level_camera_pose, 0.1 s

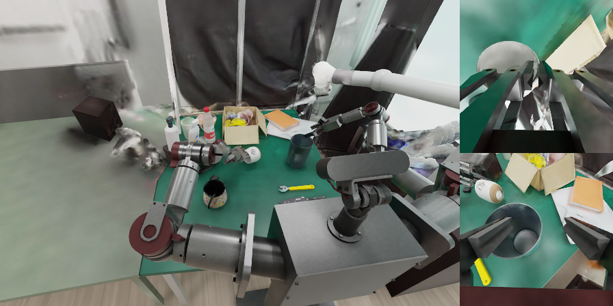R 445 797 1007, -57 71 42, 59 0 81, 81. L 80 909 967, 27 59 76, -60 -52 61, 7. Camera 1004, -1 69 72, 100 1 0
R611699502443571542559500581081 L520727492527559576440448561007

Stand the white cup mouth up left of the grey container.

R611699501443571541559500581082 L521727491528559576436452560000
